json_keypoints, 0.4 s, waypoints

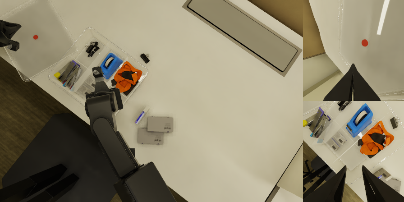R 422 -52 108, 16 25 -96, 75 -66 -4, 38. L 431 412 53, 70 1 -71, -71 0 -70, 0. Camera 432 -232 832, 10 7 -99, 60 -80 0
{"right": {"points": [402.4, -81.6, 223.0, 399.8, -33.0, 109.5, 443.7, -71.4, 107.1]}, "left": {"points": [346.6, 410.9, 138.2, 423.8, 411.6, 45.8, 438.1, 411.5, 59.8]}}

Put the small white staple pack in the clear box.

{"right": {"points": [400.1, -140.5, 225.1, 424.3, -97.1, 112.1, 445.7, -151.0, 110.9]}, "left": {"points": [346.5, 410.9, 138.1, 423.7, 411.5, 45.6, 438.0, 411.4, 59.7]}}
